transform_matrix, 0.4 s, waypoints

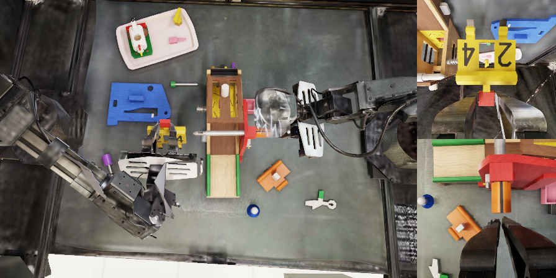R -23 -111 167, -4 49 -87, 100 6 -1, 0. L -35 132 190, 86 4 -51, -4 100 1, 21. Camera -225 26 863, 25 2 -97, 5 -100 0
right matrix: -0.048 0.998 -0.036 -0.023 0.868 0.060 0.493 -0.111 0.494 -0.007 -0.869 0.167; gripper: 0.000
left matrix: -0.505 -0.043 0.862 -0.035 -0.018 0.999 0.040 0.132 -0.863 0.005 -0.506 0.190; gripper: 0.021

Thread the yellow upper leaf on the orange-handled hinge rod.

right matrix: -0.048 0.998 -0.038 -0.023 0.868 0.061 0.492 -0.111 0.494 -0.009 -0.870 0.167
left matrix: -0.488 -0.044 0.872 -0.041 -0.040 0.999 0.028 0.124 -0.872 -0.021 -0.489 0.187; gripper: 0.000
